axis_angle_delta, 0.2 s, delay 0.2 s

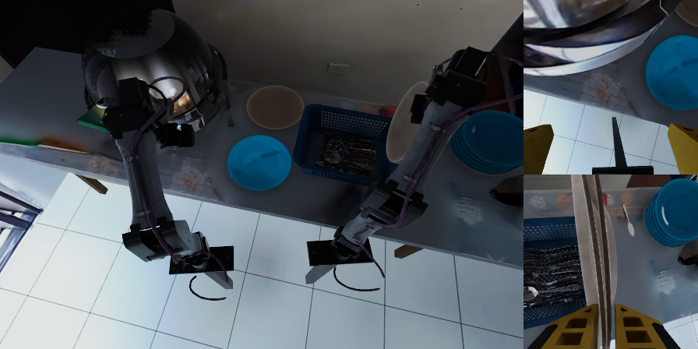R 268 -437 358, 40 -38 -83, -44 -88 18, 9. L 277 270 310, 45 -3 -89, -1 -100 2, 93. Camera -186 26 934, 47 -1 -88, -5 -100 -2

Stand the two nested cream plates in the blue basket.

right position: 0.5 -0.2 -1.9; rotation: 0.16 0.99 0.05 1.9; gripper: 0.0
left position: 0.0 0.0 0.0
